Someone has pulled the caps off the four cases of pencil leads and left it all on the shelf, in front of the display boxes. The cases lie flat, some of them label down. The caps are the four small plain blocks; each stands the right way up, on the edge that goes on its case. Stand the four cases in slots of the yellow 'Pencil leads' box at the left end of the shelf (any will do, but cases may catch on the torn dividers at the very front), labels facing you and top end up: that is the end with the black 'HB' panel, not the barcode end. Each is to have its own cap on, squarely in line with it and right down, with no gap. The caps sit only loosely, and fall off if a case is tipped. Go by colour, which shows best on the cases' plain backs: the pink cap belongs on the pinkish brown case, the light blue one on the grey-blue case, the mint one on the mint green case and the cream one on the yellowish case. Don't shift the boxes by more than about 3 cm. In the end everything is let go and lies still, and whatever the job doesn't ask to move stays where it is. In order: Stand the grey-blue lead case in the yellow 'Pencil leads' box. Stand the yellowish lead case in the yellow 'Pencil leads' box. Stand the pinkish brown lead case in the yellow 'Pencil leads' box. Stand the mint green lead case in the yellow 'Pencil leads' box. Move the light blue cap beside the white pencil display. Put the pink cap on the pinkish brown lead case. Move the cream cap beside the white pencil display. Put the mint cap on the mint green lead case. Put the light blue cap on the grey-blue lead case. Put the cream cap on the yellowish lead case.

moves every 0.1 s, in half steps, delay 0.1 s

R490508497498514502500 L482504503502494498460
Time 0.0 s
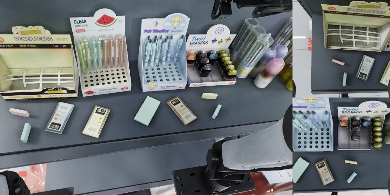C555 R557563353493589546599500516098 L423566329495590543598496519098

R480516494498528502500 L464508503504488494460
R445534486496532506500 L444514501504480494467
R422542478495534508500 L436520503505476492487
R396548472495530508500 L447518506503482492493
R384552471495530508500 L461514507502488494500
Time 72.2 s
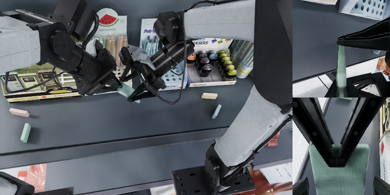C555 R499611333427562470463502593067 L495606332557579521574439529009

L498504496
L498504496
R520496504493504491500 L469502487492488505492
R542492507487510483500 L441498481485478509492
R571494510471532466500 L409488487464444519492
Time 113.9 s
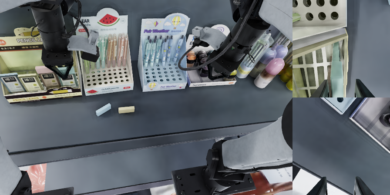C555 R559605346496599514567492574030 L455613346497600495521496402029

L500484502
L500492498
hold
hold
hold
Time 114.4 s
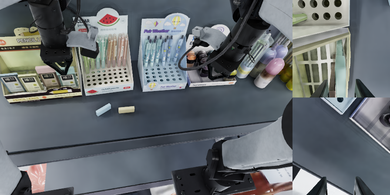C555 R559605346496599514567492574030 L455611347497600497521498402029

hold
L502484500500492500500
L504466498500484500500
L527458492502462500500
L550462482504446498500
L584500457502440498500
L603530442502440498500
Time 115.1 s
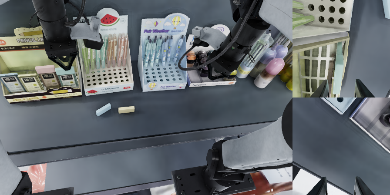C555 R559605346496599514567492574030 L460605346498600500536500407029

L597564438498446498500
L584582451500452500500
L565578471502460498500
L551568484506468498500
L539548495508476497500
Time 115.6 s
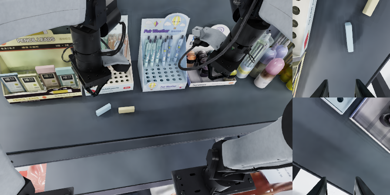C555 R559605346496599514567492574030 L477616332496600495556498417029

L528540498506484496500
L518526503504490496500
L510518505504492498500
L506514504
L506514502
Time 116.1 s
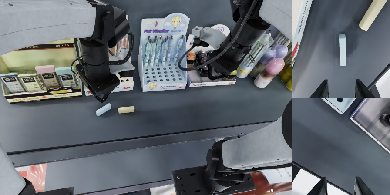C555 R559605346496599514567492574030 L481620332497600497562500422029

L504514500
L504514500
L502512498
L502508500
L500506500
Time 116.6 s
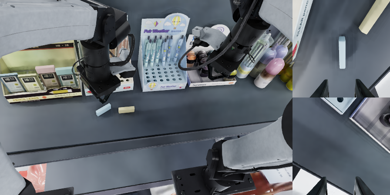C555 R559605346496599514567492574030 L482621332497600498563500423029

L500504500
L498504500
L498504498
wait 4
L502518504
L505536506502500498500
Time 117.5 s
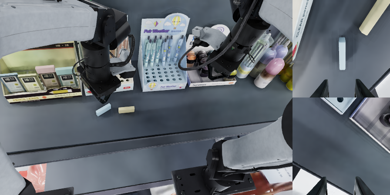C555 R559605346496599514567492574030 L482622332498600499564500423029

L506554504
L506562504
L507556507502500498500
L507548511
L507536511
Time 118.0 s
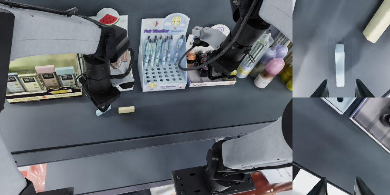C555 R559605346496599514567492574030 L481632330497600497564500423029

L505528508502500498500
L505518506
L504510506
L504504502
hold
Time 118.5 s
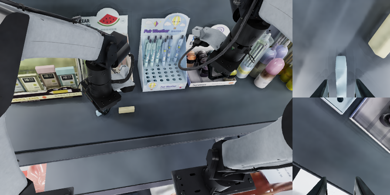C555 R559605346496599514567492574030 L482636331497600498564500423029

hold
hold
L500502500500500500487
L500502500500500500487
L500502500500500500482
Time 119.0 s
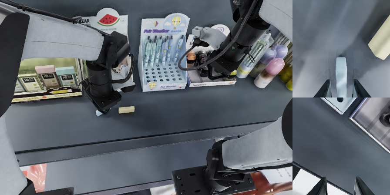C555 R559605346496599514567492574030 L482636331497600498563500423020

L500502500500500500489
hold
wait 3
L496482494496502502500
L493462485494504504500
L485422491496518502500
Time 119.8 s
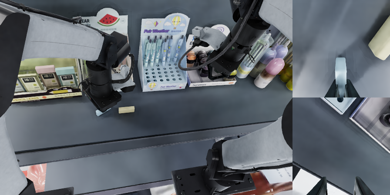C555 R559605346496599514567492574030 L482636331497600497563500423009

L480382502500532500500
L439370515504542496500
L394376516506546496500
L355402502502548500500
L348416496498554504500
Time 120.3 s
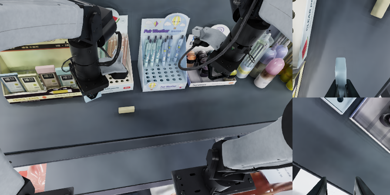C555 R559605346496599514567492574030 L472621334498600499551500414009

L354420498500556502500
L355418502502556502500
L359416505506550502500
L367418503508544503500
L385430505506536502500
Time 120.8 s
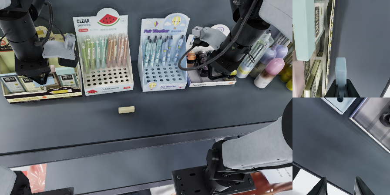C555 R559605346496599514567492574030 L442610336498600499532500405009

L399442506506528502500
L421466514502520502500
L434488519498514502500
L452502518498510500500
L461504515500506500500
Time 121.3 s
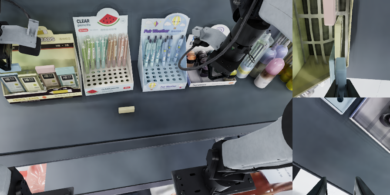C555 R559605346496599514567492574030 L423605340497600502523503403009

L471504510
L477504512
L483502509
L490504503502502500500
L492504497
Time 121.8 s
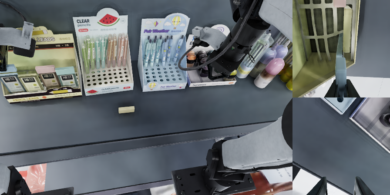C555 R559605346496599514567492574030 L419607342496600502521503402009

L494500498
L494498496
L494496496
L494496496
L494496496
L496496496
L498496496
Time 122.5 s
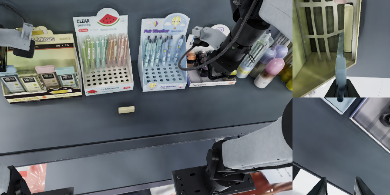C555 R559605346496599514567492574030 L418608342496600502521503402009

L500496498
L500496498
L500496498
L502496498
L502496498
L502496500
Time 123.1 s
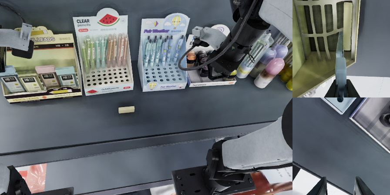C555 R559605346496599514567492574030 L418608341497600502521502402009

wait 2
L502496502
L500496502
L500500506
L497504508500502500500
L497504508
L497504508
L498506506
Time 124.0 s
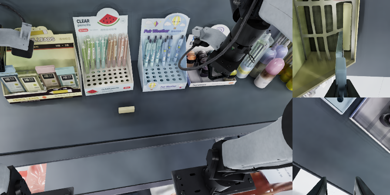C555 R559605346496599514567492574030 L418608341497600502520502402009

L498506504
L498506504
L500506504
L500506502
hold
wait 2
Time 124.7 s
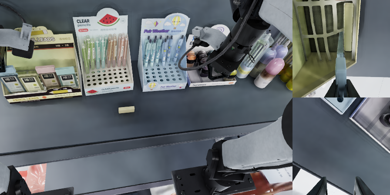C555 R559605346496599514567492574030 L418609342497600501520501402009

L500504502
L500508502498500500500
L500510502
L500514502496500500500
L500512502
L500514502496500500500
L500510502
L500506502
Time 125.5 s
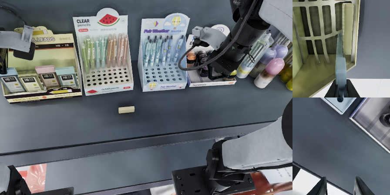C555 R559605346496599514567492574030 L418611342498600498520499402009

hold
hold
L500502502500500500504
hold
hold
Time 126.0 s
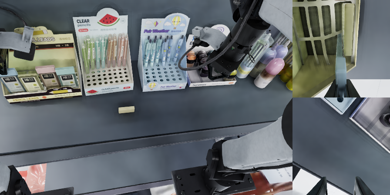C555 R559605346496599514567492574030 L418611342498600498520498402010

hold
L500498502500500500518
L500498502500500500518
L500494500500500500510
L500490498
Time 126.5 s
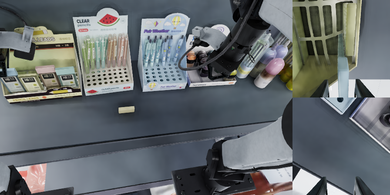C555 R559605346496599514567492574030 L418611342498600498520498402029

L500492496
L502494494
L503498492
L503500490
L503500492
L503500492
L503500492
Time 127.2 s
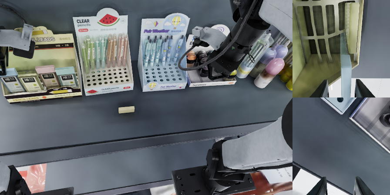C555 R559605346496599514567492574030 L417610343498600499520499402029

L502500494
hold
hold
hold
hold
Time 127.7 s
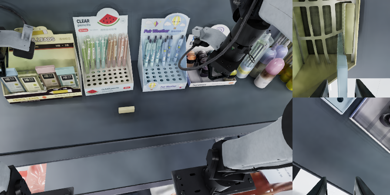C555 R559605346496599514567492574030 L418610342498600497520498402029

L502478500500494500500
L506456498500490500500
L538450499502486502500
L569460496502484500500
L620482484500488500500
L646492476502490500500
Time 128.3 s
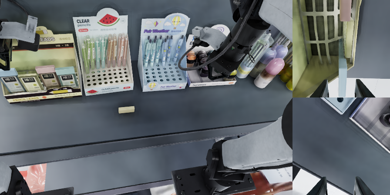C555 R559605346496599514567492574030 L424605343498600498523498403029

L659506469502490500500
L657514475504488500500
L652526482506486500500
L651532490508486501500
L651538492510488499500
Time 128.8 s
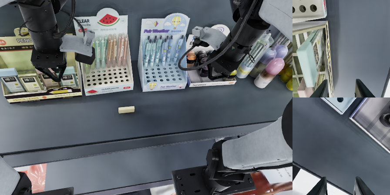C555 R559605346496599514567492574030 L458608337497600495519495402029

L651546494508488499500
L641558495506490498500
L631566495502492498500
L608556499504494498500
L592546503506494496500
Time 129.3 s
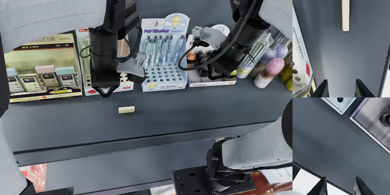C555 R559605346496599514567492574030 L487617332495600495515496401029

L569530512508496497500
L555518516508496495500
L535506519508496495500
L521502518506496495500
L513500515506496495500
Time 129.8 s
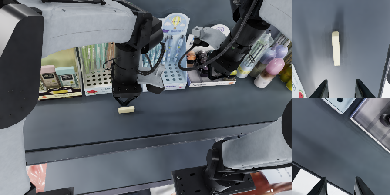C555 R559605346496599514567492574030 L497622331495600495515496401029

L513502515506496496500
L511502513506496496500
L511502513506498496500
L509502511504498496500
L505502508
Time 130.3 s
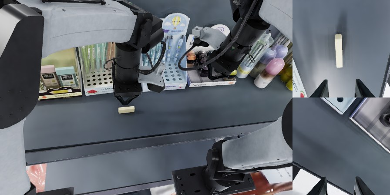C555 R559605346496599514567492574030 L498622332496600497516497401029

L504502504
hold
hold
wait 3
L502516502502500500500
L506534504502498498500
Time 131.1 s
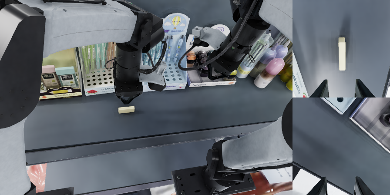C555 R559605346496599514567492574030 L499622333497600498516499401029

L506552502
L500568494
L497568490
L497560492498500502500
L496546494
